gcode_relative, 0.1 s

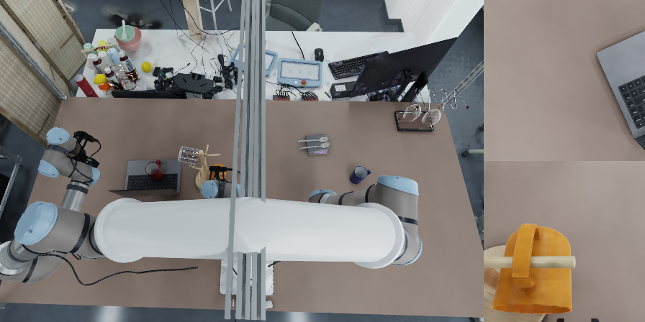R 393 123 107, 42 -13 -90, -8 -99 11, 28. L 437 788 237, 4 6 -100, -33 -94 -7, 88. Camera -171 -4 1634, 41 2 -91, 2 -100 -1

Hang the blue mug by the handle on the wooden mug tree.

T1 G91 G1 X-4.0 Y1.1 Z8.7 A0.0 B0.0 C0.0 S27.8
